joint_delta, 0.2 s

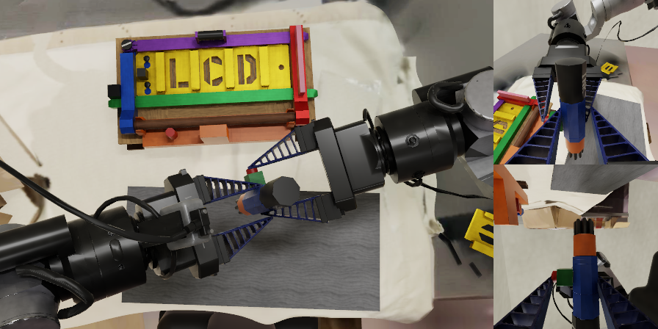R joints -49 -43 51 -58 -145 81 -21, 327 -33 180, -27 93 -25, -96 -27 1, 59. L joints -17 52 -37 -125 78 27 127, 308 -30 203, 29 -91 -30, -95 -31 0, 40. Camera 304 1 749, 10 -3 -100, 0 -100 3

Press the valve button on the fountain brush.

R501499499496499502499459 L501499500502495500497507
